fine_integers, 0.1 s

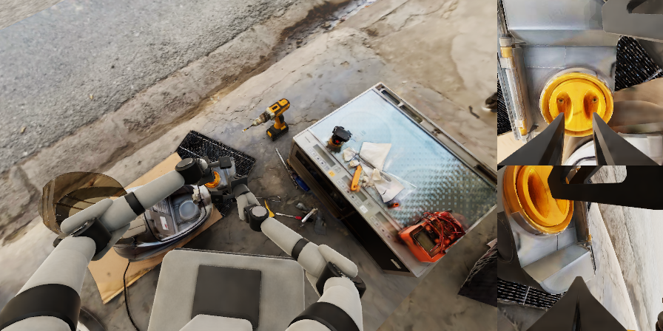R 480 42 148, 71 53 -46, 55 -1 84, 0. L 474 126 147, 6 -6 -100, -93 -37 -4, 24. Camera 196 -109 956, 38 9 -92, 8 -99 -7
47953,4181,14821,14582,19775,14248,0,47423,12589,14662,25820,-17605,1326,2395

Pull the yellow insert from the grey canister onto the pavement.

47619,4472,14374,14629,19924,14236,0,47475,12496,14214,25889,-17516,1341,2408
